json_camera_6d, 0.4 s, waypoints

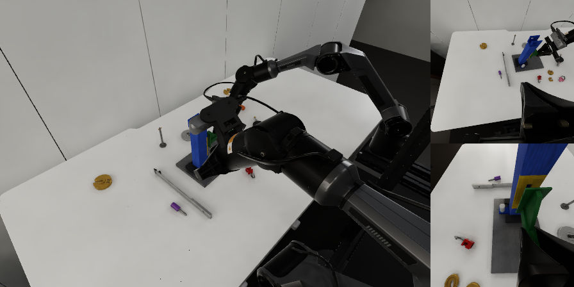R 6 -27 887, -48 87 12, -74 -47 49, 14. L -2 33 534, -40 19 90, 77 -47 44, 0. Camera 686, 0 -72 -69
{"right": {"position": [0.006, -0.027, 0.887], "rotation": [-0.478, -0.146, -0.866, -0.736, -0.472, 0.485], "gripper": 0.014}, "left": {"position": [-0.002, 0.033, 0.534], "rotation": [-0.501, -0.864, -0.041, 0.767, -0.466, 0.442], "gripper": 0.000}}

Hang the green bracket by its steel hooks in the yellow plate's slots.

{"right": {"position": [0.005, -0.023, 0.882], "rotation": [-0.473, -0.154, -0.868, -0.744, -0.458, 0.486], "gripper": 0.000}, "left": {"position": [-0.002, 0.033, 0.535], "rotation": [-0.501, -0.865, -0.040, 0.767, -0.465, 0.442], "gripper": 0.000}}
